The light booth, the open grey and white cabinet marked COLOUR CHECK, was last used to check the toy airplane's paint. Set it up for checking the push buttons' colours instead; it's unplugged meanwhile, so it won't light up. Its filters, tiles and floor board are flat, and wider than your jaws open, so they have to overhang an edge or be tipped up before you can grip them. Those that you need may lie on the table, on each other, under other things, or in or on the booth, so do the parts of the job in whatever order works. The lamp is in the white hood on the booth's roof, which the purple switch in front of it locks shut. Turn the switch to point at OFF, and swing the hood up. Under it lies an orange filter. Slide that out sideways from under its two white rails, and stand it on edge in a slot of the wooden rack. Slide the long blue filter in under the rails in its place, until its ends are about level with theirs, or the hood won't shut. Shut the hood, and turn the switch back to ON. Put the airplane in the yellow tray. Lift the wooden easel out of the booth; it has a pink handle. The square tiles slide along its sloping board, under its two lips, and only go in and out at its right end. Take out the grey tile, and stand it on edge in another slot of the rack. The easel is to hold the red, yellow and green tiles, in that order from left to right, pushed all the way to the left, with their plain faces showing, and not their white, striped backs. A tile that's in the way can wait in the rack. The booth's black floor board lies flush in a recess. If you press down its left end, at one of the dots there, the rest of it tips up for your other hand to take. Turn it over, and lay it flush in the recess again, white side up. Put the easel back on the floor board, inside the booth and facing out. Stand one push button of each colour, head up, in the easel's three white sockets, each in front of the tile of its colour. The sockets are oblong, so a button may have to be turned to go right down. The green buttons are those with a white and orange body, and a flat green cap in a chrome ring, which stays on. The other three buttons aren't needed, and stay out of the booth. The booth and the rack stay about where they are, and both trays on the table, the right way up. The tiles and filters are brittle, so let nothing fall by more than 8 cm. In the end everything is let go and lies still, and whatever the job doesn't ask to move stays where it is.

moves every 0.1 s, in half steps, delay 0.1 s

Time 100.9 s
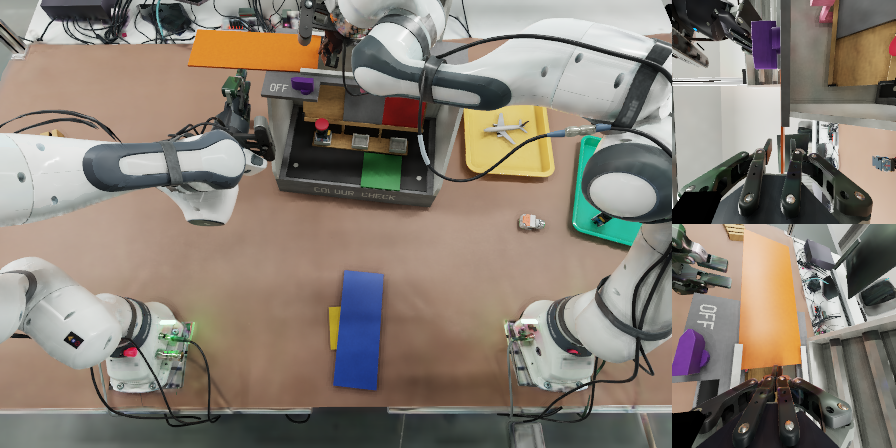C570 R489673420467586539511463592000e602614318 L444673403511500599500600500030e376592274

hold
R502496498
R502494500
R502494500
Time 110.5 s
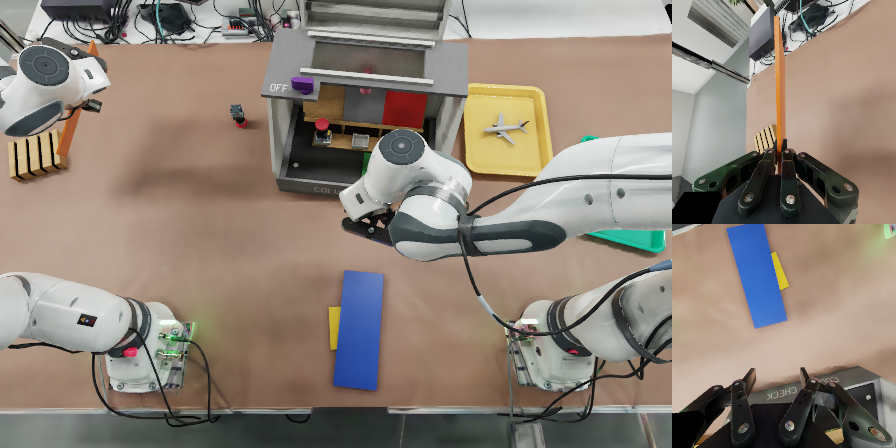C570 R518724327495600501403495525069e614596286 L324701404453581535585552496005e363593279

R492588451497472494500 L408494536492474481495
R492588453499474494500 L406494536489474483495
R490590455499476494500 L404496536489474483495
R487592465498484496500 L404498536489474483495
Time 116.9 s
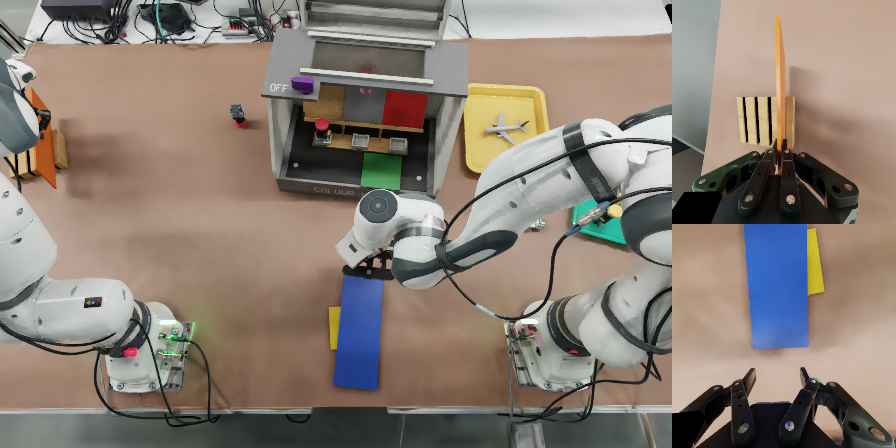C570 R517752317500600500400500510069e601605302 L277737404478597493592523533005e356616327

L504500502
L506500503
L510502503
L512502505
L512502505
L512502505
L508504503503498494495
L504506502505498488495
L498508500506500482495
L494506499506500478495
L494506497506502478495
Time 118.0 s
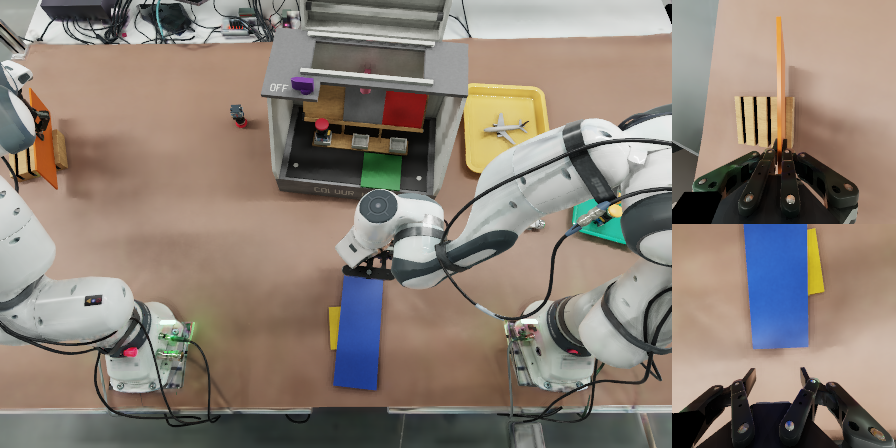C570 R517752317500600500400500510069e601605302 L276738404483599496592517535005e354616326

L492506497506502476495
L492506497504504478495
L490508497504504478495
L492506501501504484495
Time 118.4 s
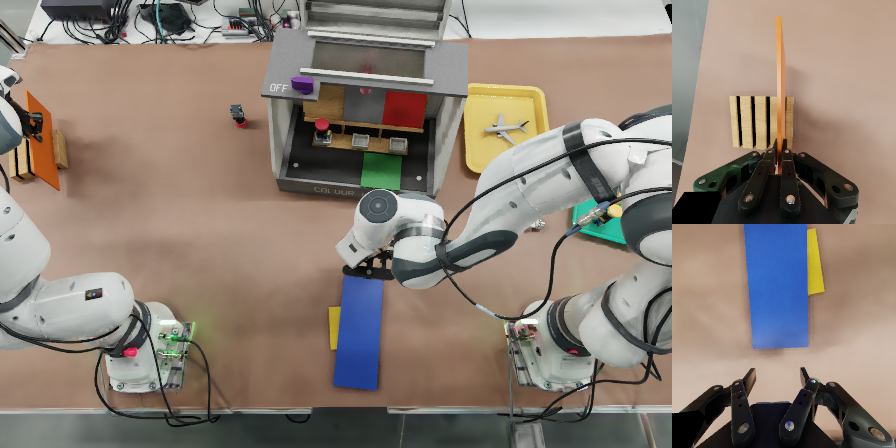C570 R517752317500600500400500510069e601605302 L275739403493600500593506536005e350617325

L494510501501504488495
L496514504499504490495
L498510504499504492495
L498512504499504494495
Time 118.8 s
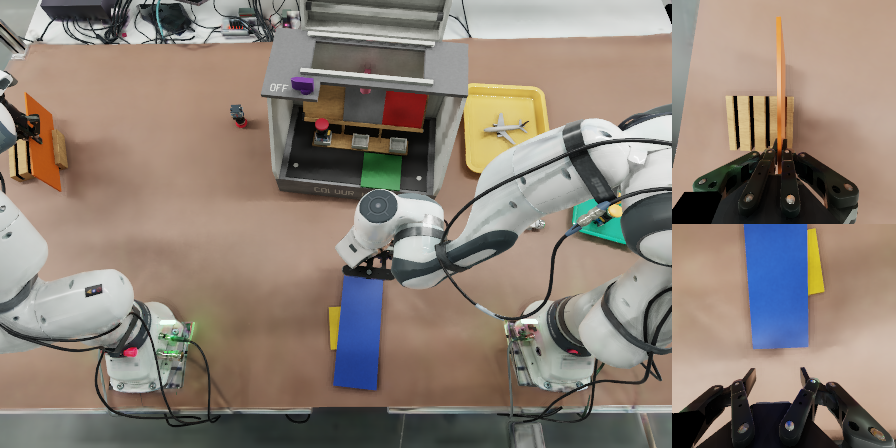C570 R517752317500600500400500510069e601605302 L274741403498600501593502536005e347618325

L498514504
L498510502
L498506502
L498502504
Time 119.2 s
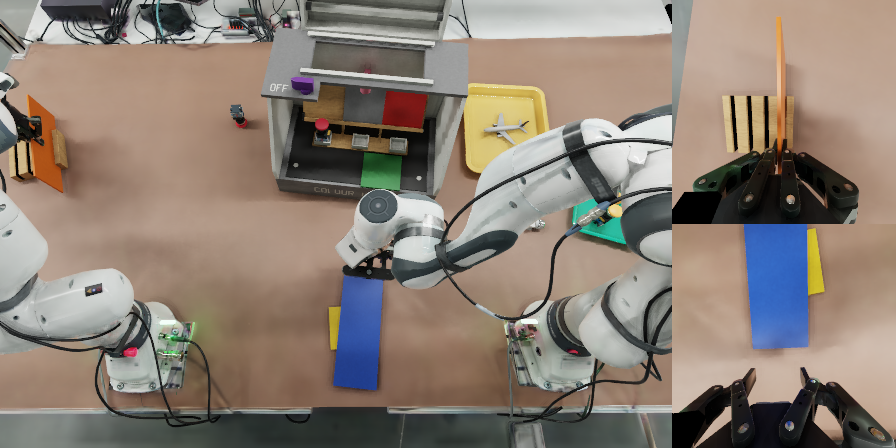C570 R517752317500600500400500510069e601605302 L274742403498600501593501536005e346619326

L500502504
hold
hold
hold
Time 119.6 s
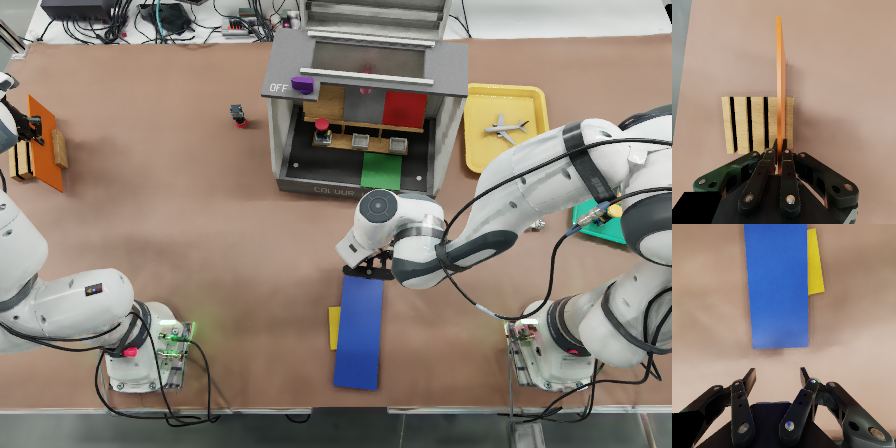C570 R517752317500600500400500510069e601605302 L274742403499600501594500535005e346619326

hold
hold
hold
hold
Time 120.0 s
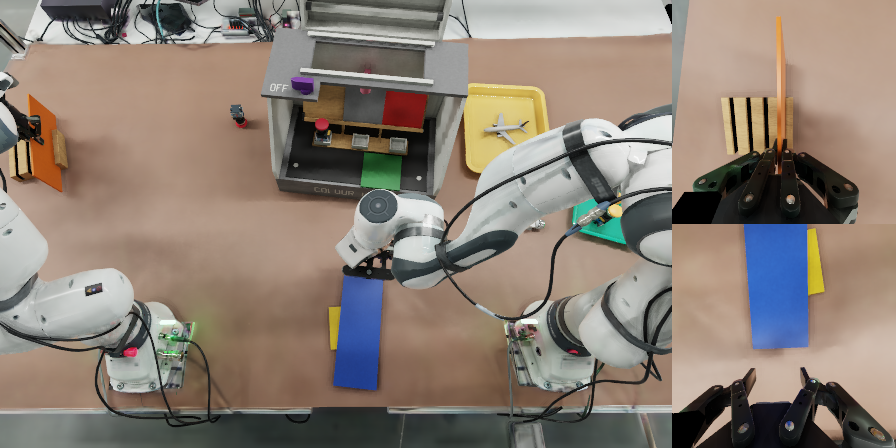C570 R517752317500600500400500510069e601606302 L274742403500600501594500534005e346620327

hold
R498516496
R497532492
R495532491
R491542489
R487548489
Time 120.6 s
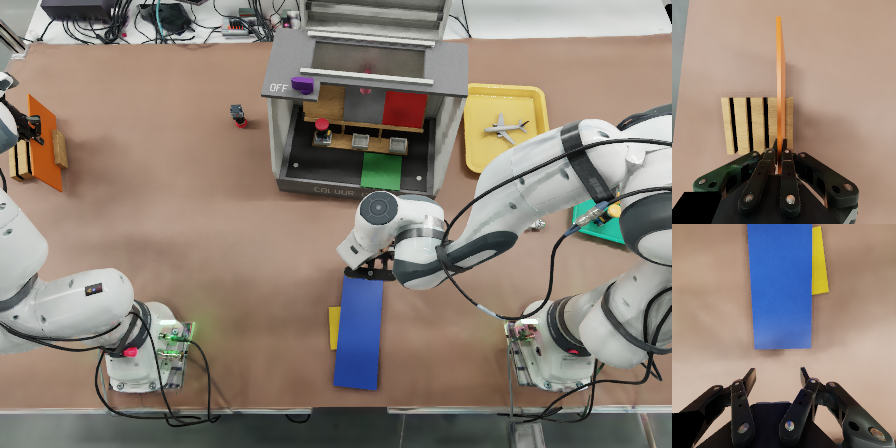C570 R518754317501600500400501508069e600606303 L274742403500600501594500534005e346620327

R485550487
R485544489
R483540490
R483536492
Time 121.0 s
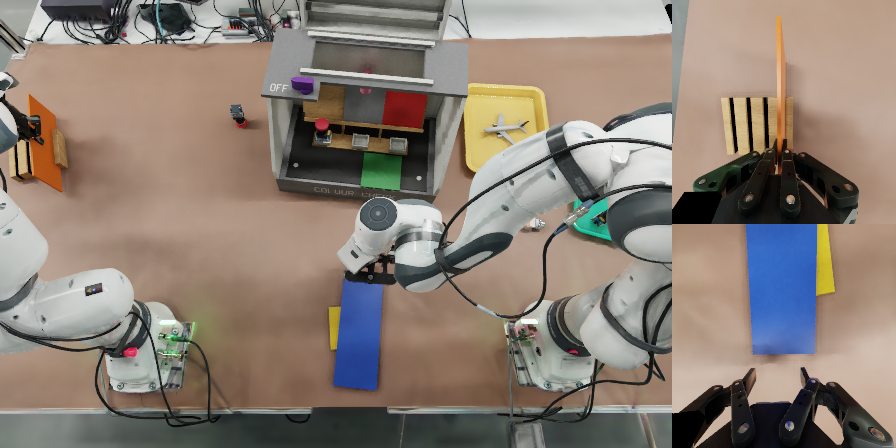C570 R519759315501600500400501508069e598608304 L274742403500600501594500534005e346620327

R480536494
R480532494
R480532496
R480534496
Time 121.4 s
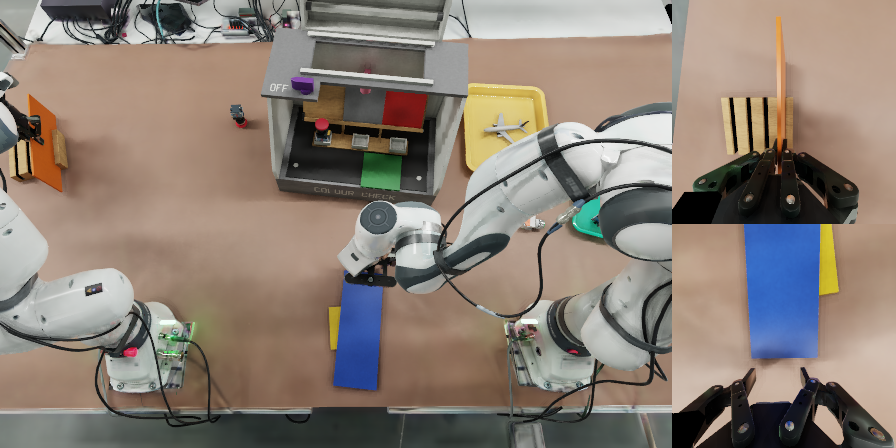C570 R519760314501600500400501508069e597609305 L274742403500600501594500534005e346620327

R480530498
R478526498
R478522498
R478520500
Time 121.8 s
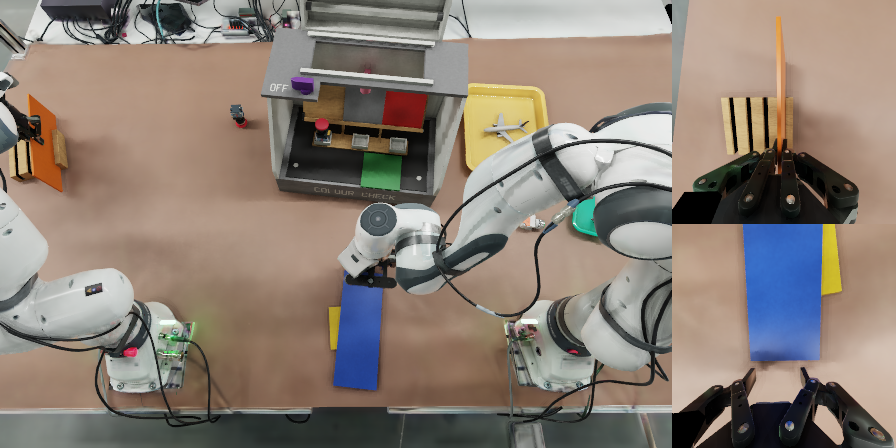C570 R519762314501600500400501508069e596610305 L274742403500600501594500534005e346620327

R480520500
R480520500
R482518498
R486514499
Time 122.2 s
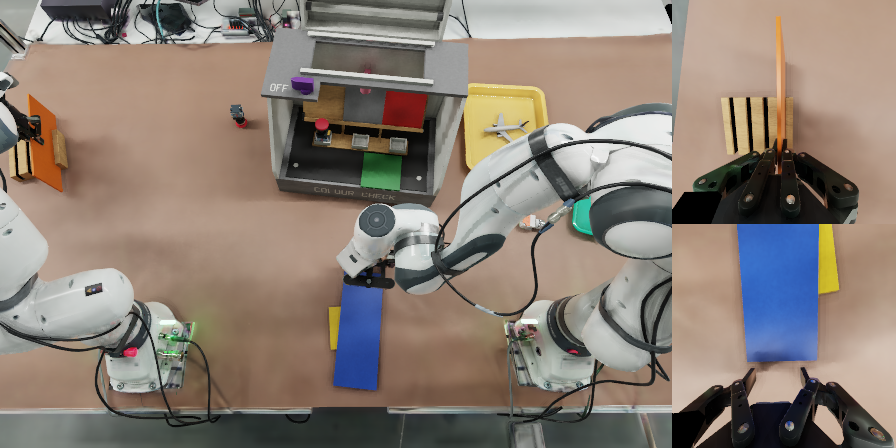C570 R517763314500600500400500509069e595611306 L274742403500600501594500534005e346620327

R492508499
hold
R502496502
R504494500
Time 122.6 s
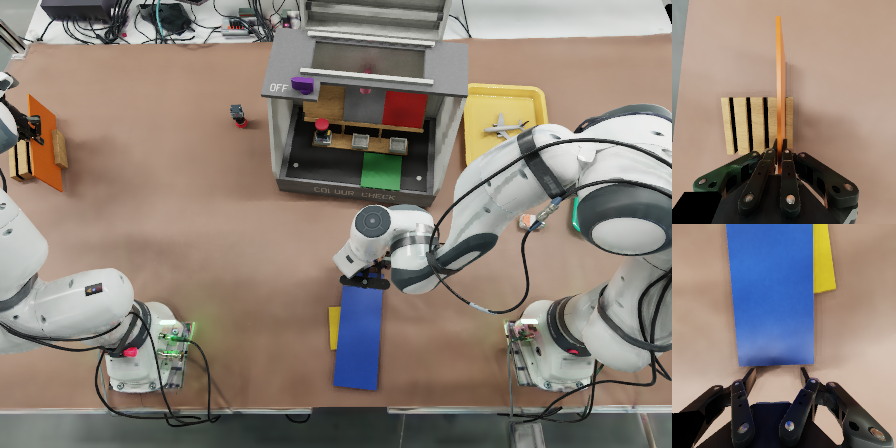C570 R516765314500600499400500510069e593613307 L274742403500600501594500534005e346620327

R504494500
R504494500
R504494500
R504494500
R504494500
R504494500
R504494500
R505494492
R503494484
R502496476500496500500
R501496470
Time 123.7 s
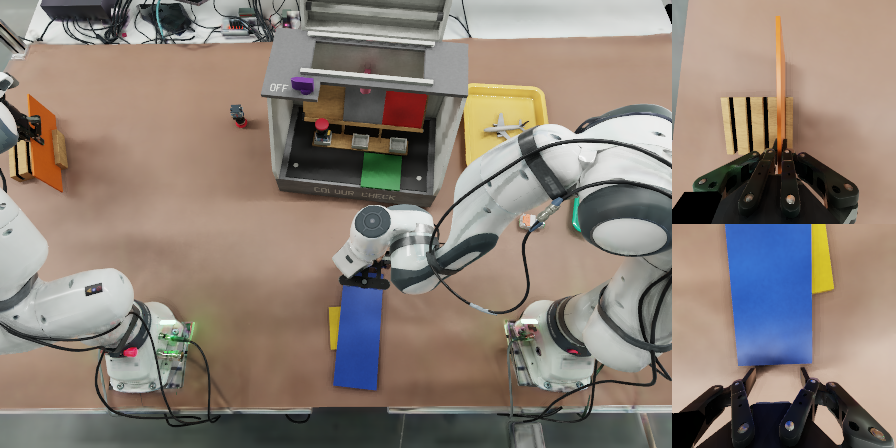C570 R515764313500600500400500509069e593612307 L274742403500600501594500534005e346620327

R499498466500494500500
R497498466500494500500
R495498463500494500500
R495498463498494500500
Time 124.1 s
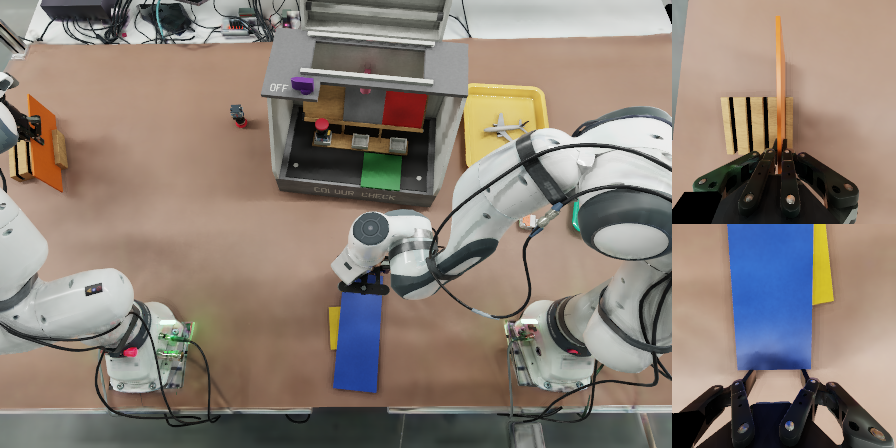C570 R514764310500600500400500506069e592612306 L274742403500600501594500534005e346620327

R495498461498494500500
R495500463498492500500
R495500461500492498500
R495502461500492498500
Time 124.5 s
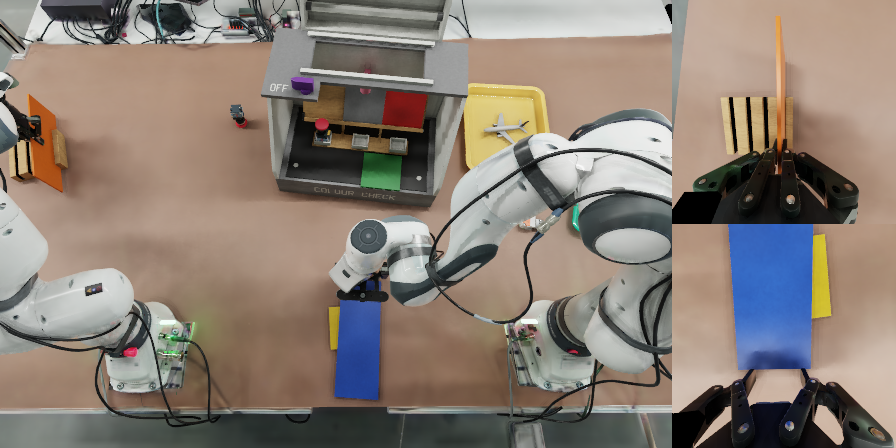C570 R512764305499600500400499502069e592612304 L274742403500600501594500534005e346620327

R495502461498494498500
R495502461498494498500
R495502463498494498500
R495504463498494498500
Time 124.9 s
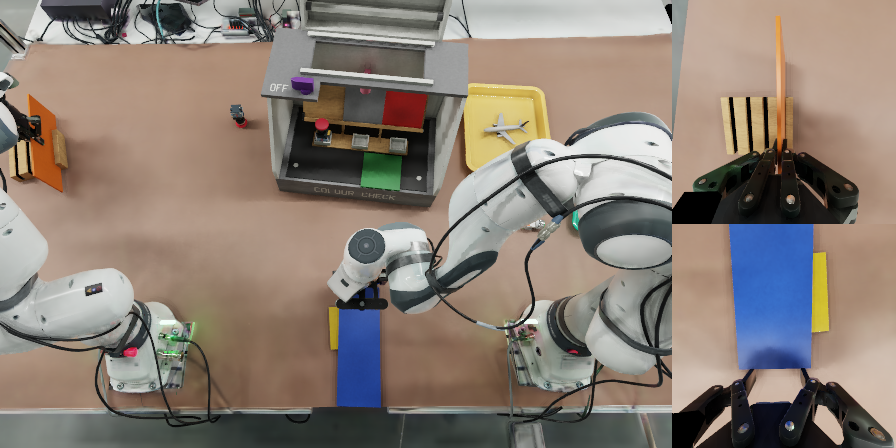C570 R511763300499600500400499498069e591612303 L274742403500600501594500534005e346620327

R495504463498494498500
R495506461498494498500
R495506463498494496500
R497506466498494496500
